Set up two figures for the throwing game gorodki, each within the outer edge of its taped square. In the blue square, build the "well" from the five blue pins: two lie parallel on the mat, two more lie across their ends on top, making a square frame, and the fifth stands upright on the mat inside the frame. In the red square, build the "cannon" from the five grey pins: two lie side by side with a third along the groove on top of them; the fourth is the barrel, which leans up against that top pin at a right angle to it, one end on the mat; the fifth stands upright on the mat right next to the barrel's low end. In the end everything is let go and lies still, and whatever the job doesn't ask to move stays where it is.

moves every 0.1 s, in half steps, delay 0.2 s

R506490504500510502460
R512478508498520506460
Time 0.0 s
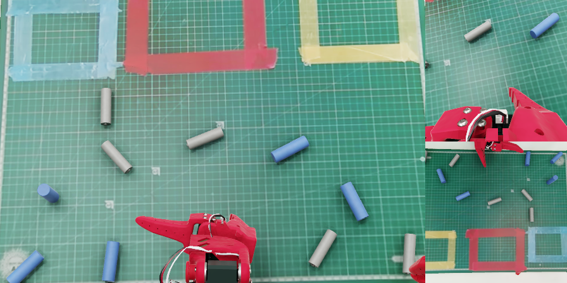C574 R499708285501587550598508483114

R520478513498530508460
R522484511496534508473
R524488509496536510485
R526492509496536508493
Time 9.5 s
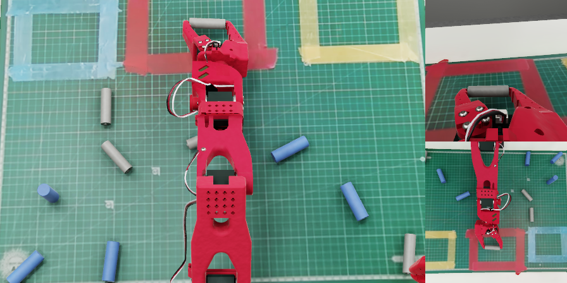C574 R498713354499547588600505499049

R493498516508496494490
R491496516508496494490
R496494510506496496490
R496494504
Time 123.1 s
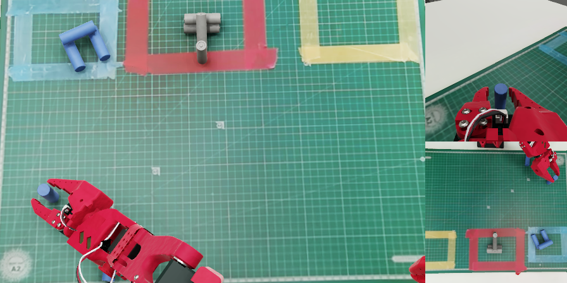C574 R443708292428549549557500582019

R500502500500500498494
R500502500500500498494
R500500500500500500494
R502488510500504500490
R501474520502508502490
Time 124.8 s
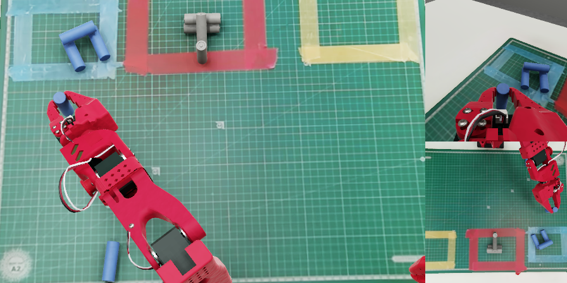C574 R448701323450551569581500559015

R514500559502514500490
R514498559504514502490
R510498546502510502490
R513498538502508500490
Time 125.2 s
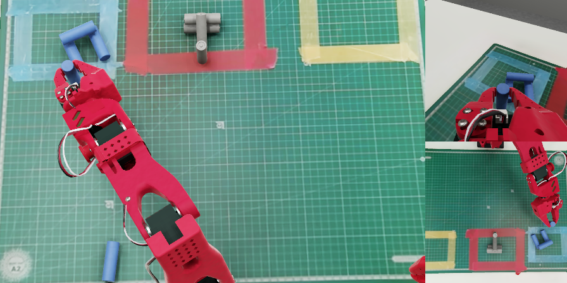C574 R450701333454551573585500553015

R511496526504506500490
R509500520502506502490
R509504520502506502490
R509504522
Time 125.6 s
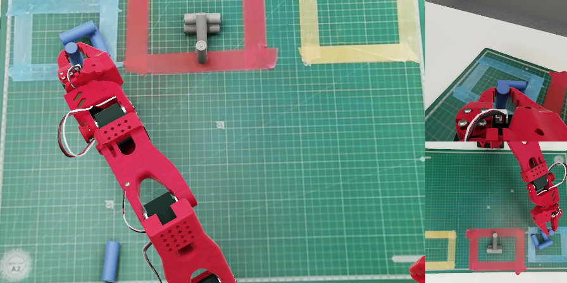C574 R450702338457551574587500550015

R509500520
R511502520502506500490
R511502520
R509502518
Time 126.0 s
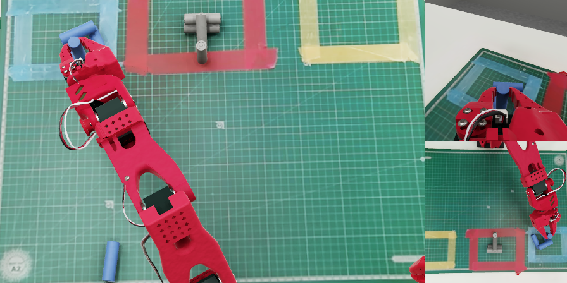C574 R451703341458551575588500548015

R508498512
R508496508
R508494508
R508494508
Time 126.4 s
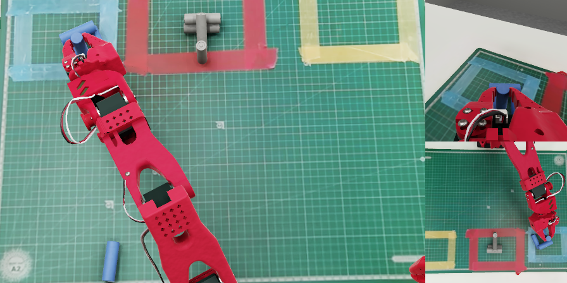C574 R451704342459551575588500547015

R508496506
R508496506
R506498504
R504498502
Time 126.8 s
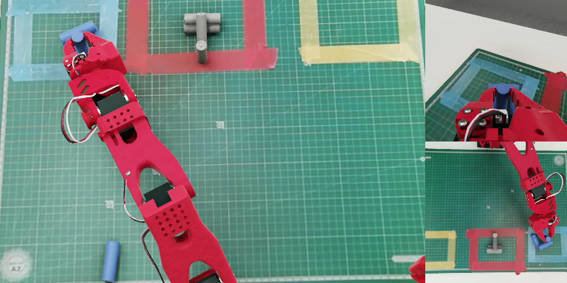C574 R452704342460551576588500547015

hold
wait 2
R496508502502500500490
R492514504504498500490
R490514506
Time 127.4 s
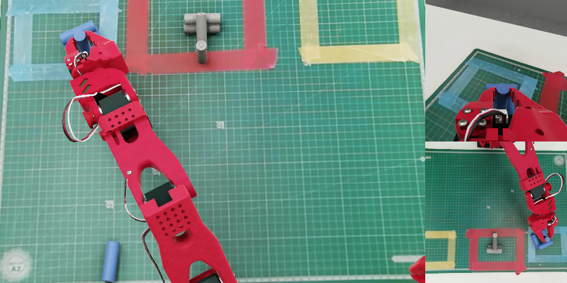C574 R452704343460551576589500546015

R492510506502500502490
R492508504
R494508502
R494502502
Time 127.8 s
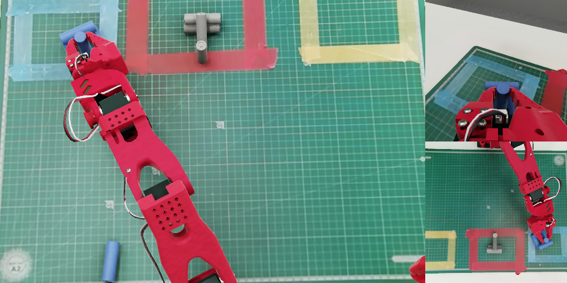C574 R452708344460551576589500546015

R494502502
R496498500500500500514
R496496498
R496496498502500502507
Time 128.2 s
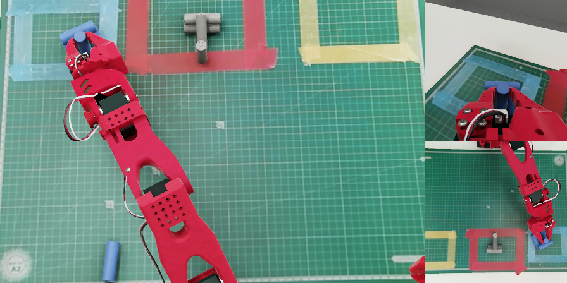C574 R451709344460550577589500546016

R496498498
R496500498
R496504498
R496502498
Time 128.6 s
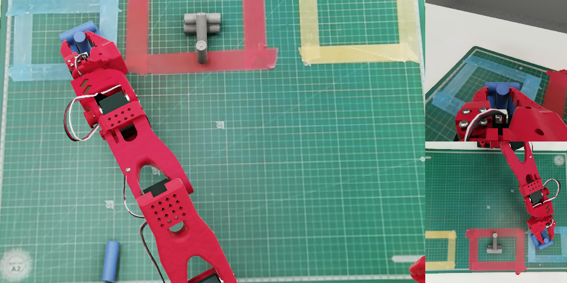C574 R451708344460549577589500546024

hold
R504498500
R508496502498502500500
R510482492
R513460484502500500500
R511468466496496492535
R506484454487490484535
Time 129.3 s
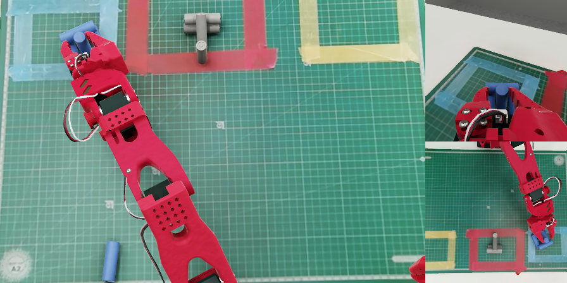C574 R452704343460550577589500546024

R506494438481486477525
R511498428479484475508
R504504452485488483500
R506506454485488483500
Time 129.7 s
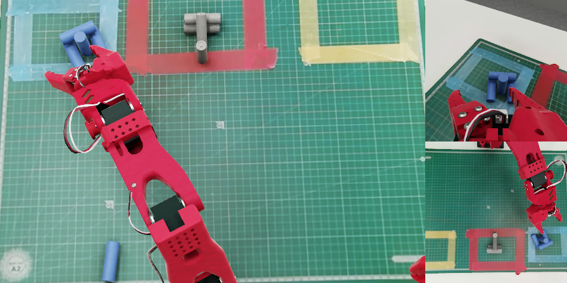C574 R455701332462563568585495552058

R510506434481482475500
R504502454489486484500
R506506456487486486500
R510510436481480477500
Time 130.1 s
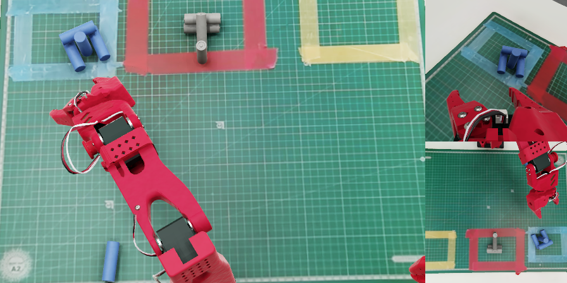C574 R457701323464573558580491560058

R511508426479476475500
R511512428479476475500
R510512432481474477500
R512512432481474477500
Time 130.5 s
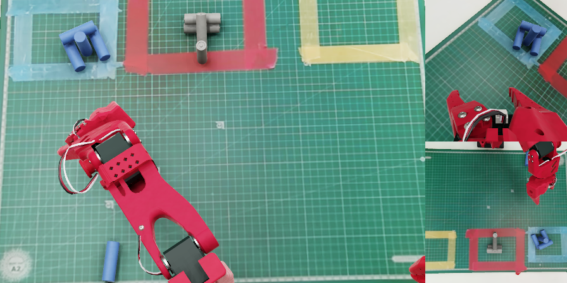C574 R459703309470586542569489572058

R512512432481472477500
R512512434481472477500
R512514436481470477500
R512514440483470479500
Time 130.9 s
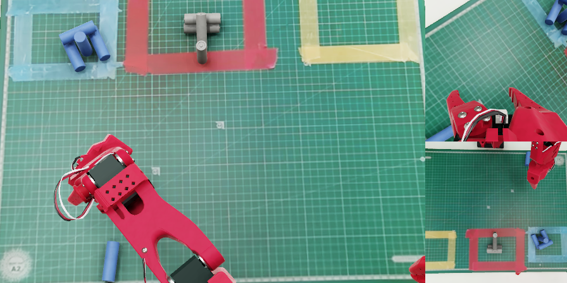C574 R462705296479595524553490584058

R512516440485470479500
R510514446487470482500
R507510466490480488500
R507510472492482490500
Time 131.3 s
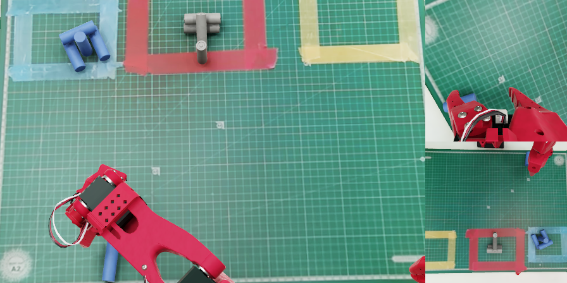C574 R464708284489599510533495594058

R507512468492480488500
R507512470492482488500
R507510476492484490500
R505506484496490494500
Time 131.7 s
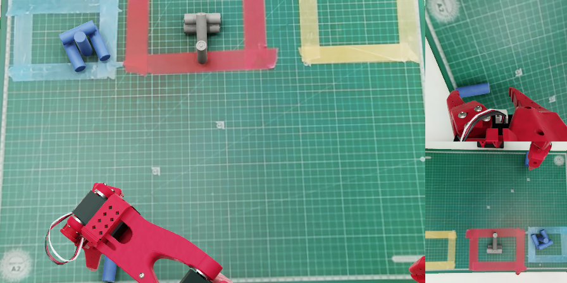C574 R465710279495600504523497597058

R502508488496492496500
R502512488496490494500
R502512486496490496500
R502512486496490496500
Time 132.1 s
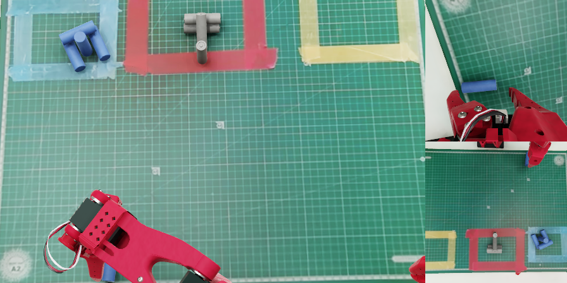C574 R466711277497600502517499598058

R502512486496490496500
R502510490498492496500
R502506494498494498500
R500502498
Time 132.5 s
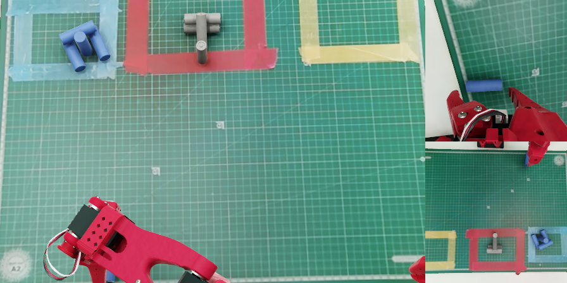C574 R466713275499600500513500599058

hold
R500502496
R500502496
hold
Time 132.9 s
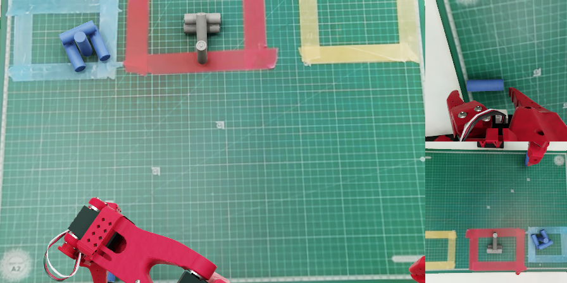C574 R466713275500600500512500599058

hold
hold
R500508500
R500516500
R502520498
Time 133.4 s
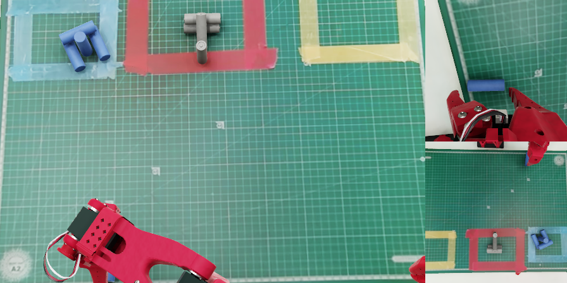C574 R466714275500600500511500599058

R502520498
R500514500
R500508500
R498502500
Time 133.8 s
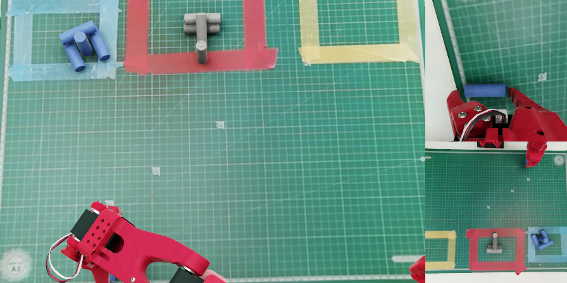C574 R466718275500600500511500599058

R496498498502498502500
R498498498502498502481
R498498498502500502481
R498498500500500502487
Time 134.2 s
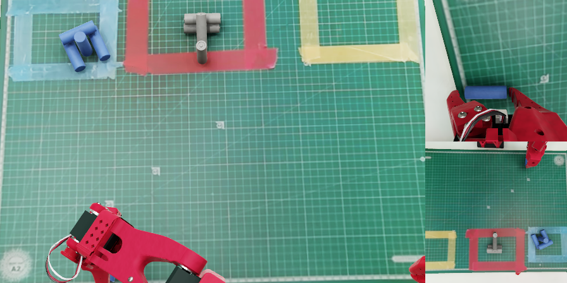C574 R466718274500600500510500600053

R502500502500502500492
R500498502500502500492
R500498504500502500492
R500490508502508502490
R500480514502514504490
R497476526504522508490
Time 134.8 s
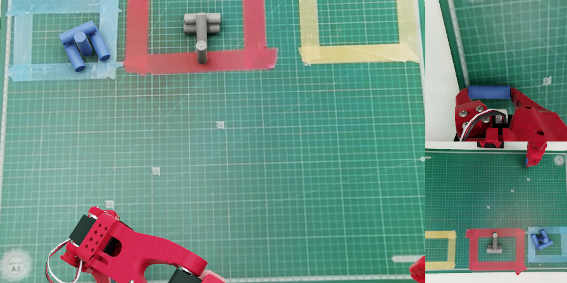C574 R466718274500600500509500600048

R491470540509528514490
R490474548513532518490
R488478554515534521490
R488484556515534521490
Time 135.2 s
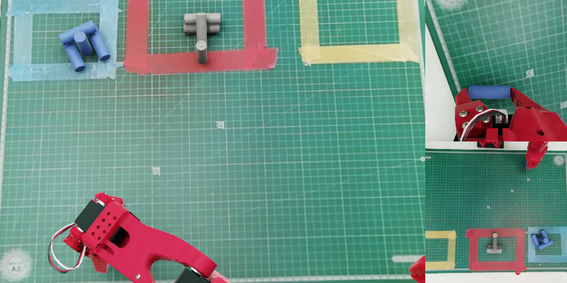C574 R466714280494600505524497597048

R490486556513532518490
R492488558513532518490
R490488560515532521490
R490488562517530521490
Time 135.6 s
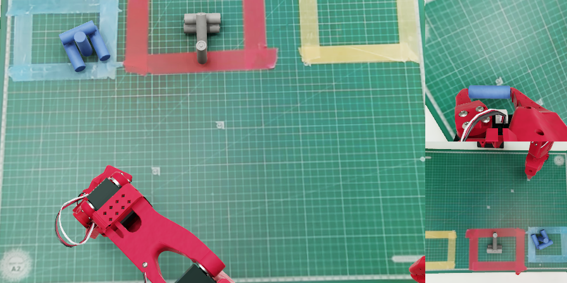C574 R464711291483597518546491588048

R492488564519528521490
R492488566519528523490
R492488568519528523490
R492488570519528523490
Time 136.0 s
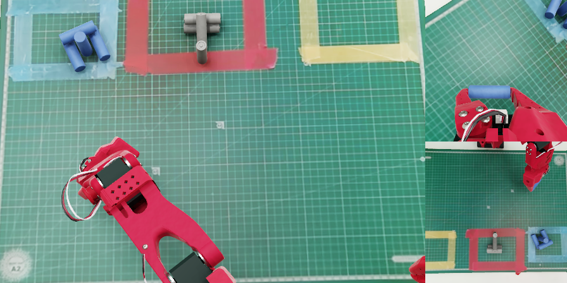C574 R462709303474590534563489577048

R491488572519526523490
R491490572521524523490
R491492574523524525490
R491494574523524525490
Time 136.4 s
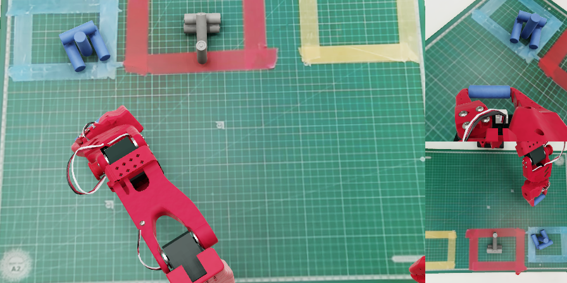C574 R460708317469580552577490563048

R494494570521520525490
R498494546513514516490
R497496538512510512490
R497498540511510514490
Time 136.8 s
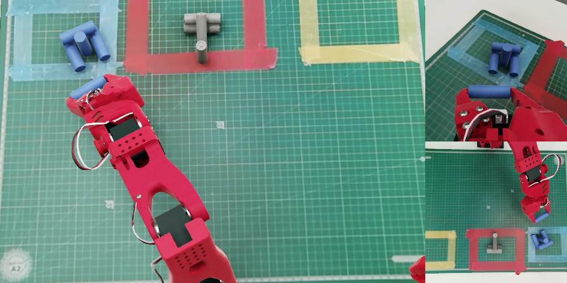C574 R459708329465567565585494552048

R499500538511512514490
R499498532510508512490
R499496526508506510490
R499498522508506508490
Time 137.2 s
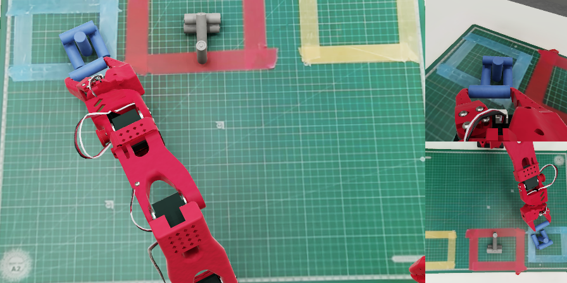C574 R458709336464560572588497547048

R499502518506506508490
R501502518504506508490
R501500518506506506490
R501500518506504506490
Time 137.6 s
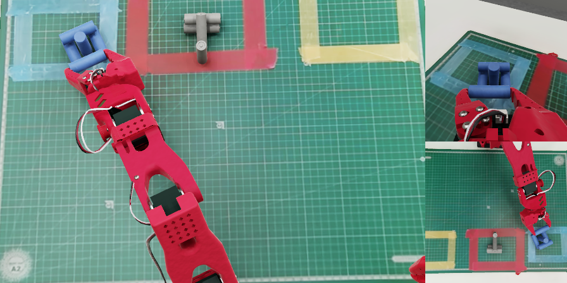C574 R458710339464556574590499545048

R502500514504504506490
R502496510504504504490
R500496506
R502494504
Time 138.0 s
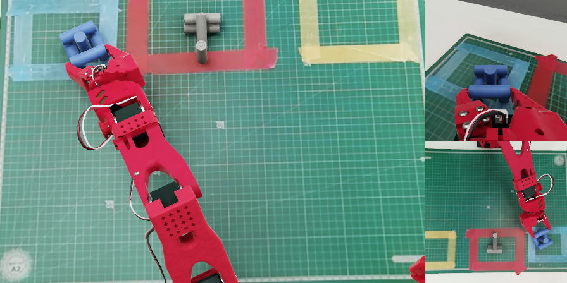C574 R457711341464554576590499543048

R502494504
R502496504
R502496504
R502496504
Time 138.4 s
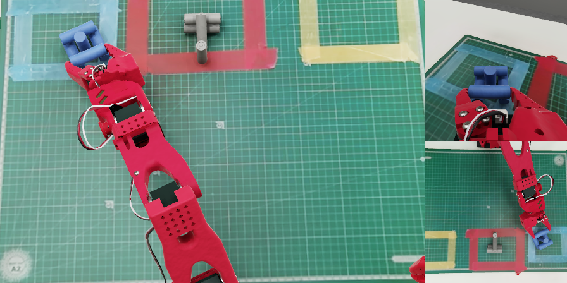C574 R458711341464553576590499543048

R500496504
hold
hold
hold
hold
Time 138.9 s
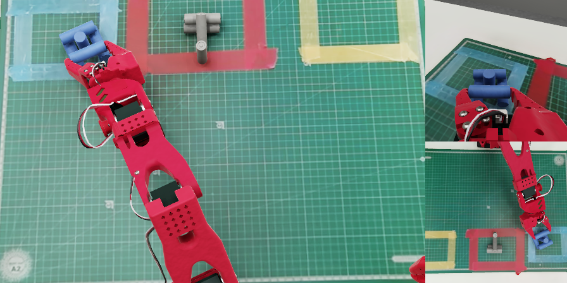C574 R457710342464552577590500543048

hold
R500504500
R500508502498502502490
R496510502500500500490
R494508500
R496506500
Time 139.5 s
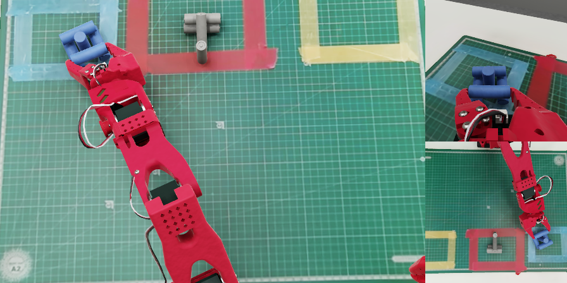C574 R457711342464553577591501542048

R496504500
R496502500
R496500500
R496500498500498498514
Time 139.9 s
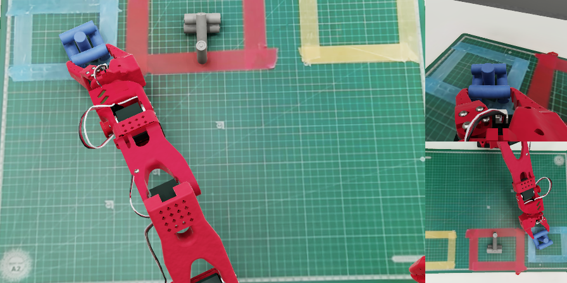C574 R457713342464553577591501542048

R496498498
R496498498500498498509
hold
hold
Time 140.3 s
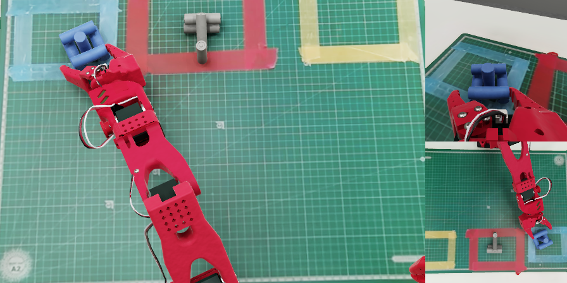C574 R457713342464553577591501542059

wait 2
R506500500
R510498502498504500500
R512484490
R515468481
R517464477
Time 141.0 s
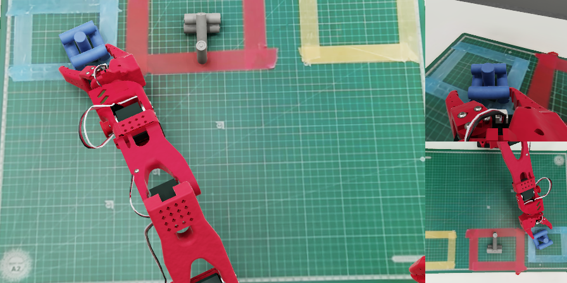C574 R458711342464553577591501542059

R517472475
R525466459498502498500
R534462443500502498500
R536476437
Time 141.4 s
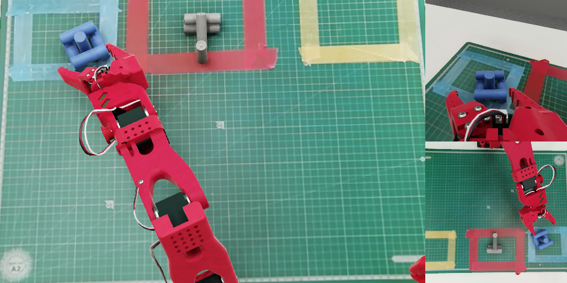C574 R460702336464553577591501542059

R536488439496502498500
R528496453
R523500459
R523504461
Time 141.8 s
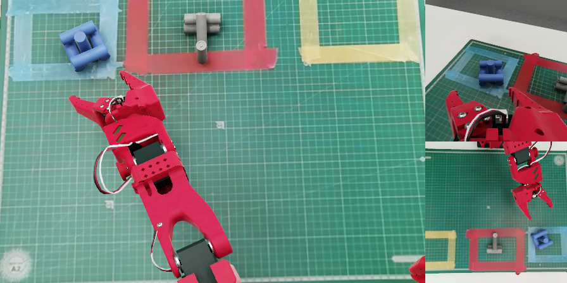C574 R466696324464552578591501542059

R521506465
R519506473
R515506477
R511506484
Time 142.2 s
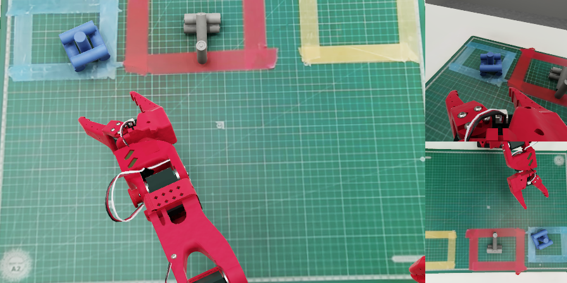C574 R470696318464552577591501541059

R508510488
R508514488
R510514486
R510512486
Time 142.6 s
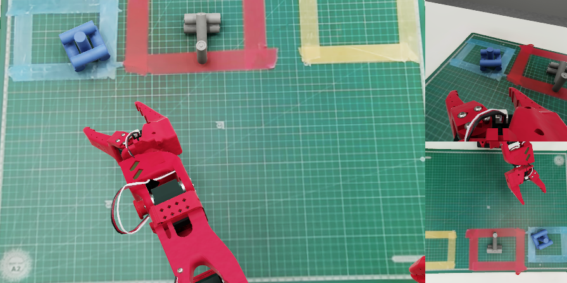C574 R471697315465554577591501541059

R510512488500502500500
R508510492
R506508496
R504506498
